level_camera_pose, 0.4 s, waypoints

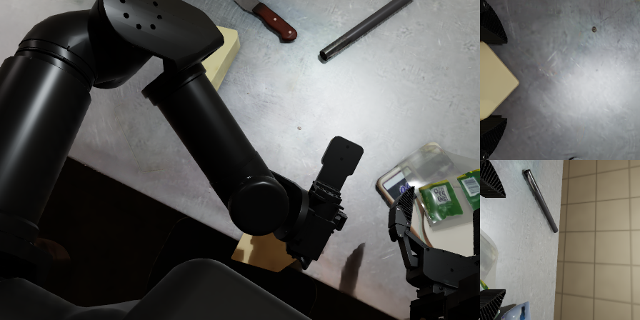R 330 623 83, 28 27 92, 96 0 -29, 105. L 131 766 89, 13 96 25, 89 -1 -46, 90. Camera 778, 0 98 22, 100 0 0
R582656271528527592596500471105 L533691272513596525589499454090

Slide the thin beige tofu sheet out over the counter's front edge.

L529692266513596524589500453089
